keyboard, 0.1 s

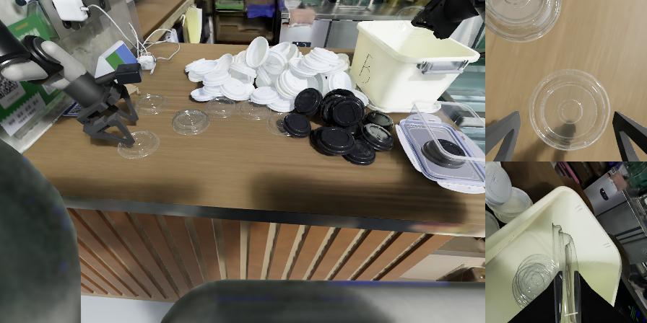R 415 169 634, -14 50 85, 60 -64 48, 10. L -243 327 420, 46 88 8, 21 -2 -98, 82. Base. Camera 373, 0 72 70, 100 -1 0

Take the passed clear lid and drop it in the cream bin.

R> x2 L> d1 f1 s1
